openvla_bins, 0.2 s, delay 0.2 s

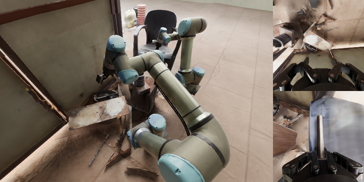R 253 -492 1541, -16 62 77, 28 -72 64, 30. L -189 -74 734, -36 38 85, -64 56 -52, 88. Camera 919, 0 -66 -75

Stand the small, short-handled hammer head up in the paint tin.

128 127 127 129 128 128 1 128 128 128 128 128 128 255
